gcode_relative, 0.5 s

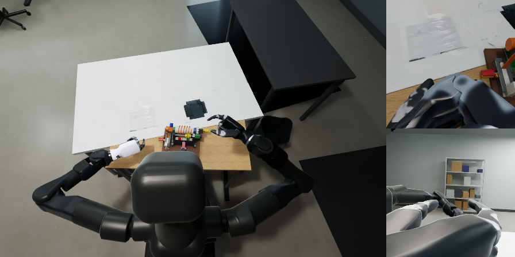R 351 -136 441, -20 94 27, 98 19 4, 42, tips -23 101 165, -25 163 182, -27 98 112, -46 102 113, -63 103 107. L 430 237 156, 71 -11 -70, -12 -99 3, 48, tips 47 102 159, 50 172 163, 42 111 103, 62 113 95, 77 117 89. Camera -27 -37 1125, 47 -3 -88, -4 -100 2

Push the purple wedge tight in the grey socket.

T1 G91 G1 X35.9 Y-28.0 Z-65.4 A1.2 B25.8 C-9.0 S47.7
T2 G91 G1 X0.0 Y0.0 Z0.0 A0.0 B0.0 C0.0 S52.1
